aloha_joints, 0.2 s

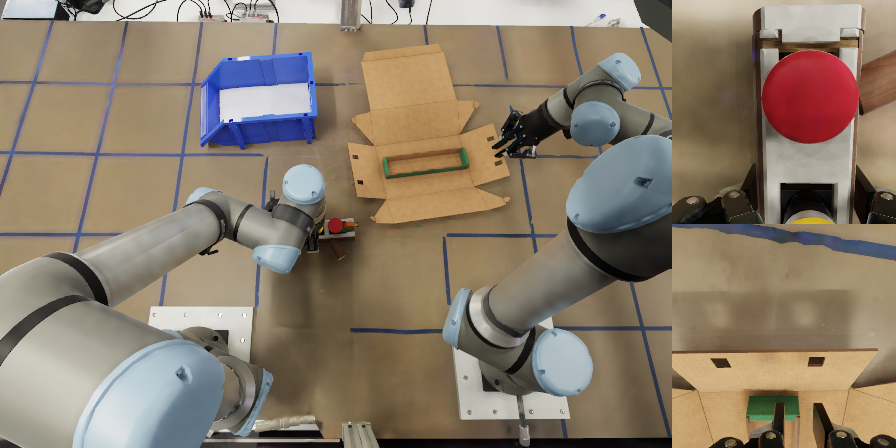R joints 63 -74 111 -114 -71 53, 520 -387 87, -5 39 -92, -99 -14 -1, 23. L joints -112 -96 -136 -38 91 -117, 306 104 35, 0 0 -100, 100 9 0, 62. Camera 28 52 959, 31 -1 -95, 0 -100 1
[-1.963, -1.667, -2.374, -0.669, 1.584, -2.046, 0.71, 1.094, -1.290, 1.937, -1.998, -1.231, 0.918, 0.26]

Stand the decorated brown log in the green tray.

[-1.963, -1.654, -2.369, -0.686, 1.584, -2.046, 0.25, 1.021, -1.245, 1.881, -1.862, -1.166, 0.331, 0.25]
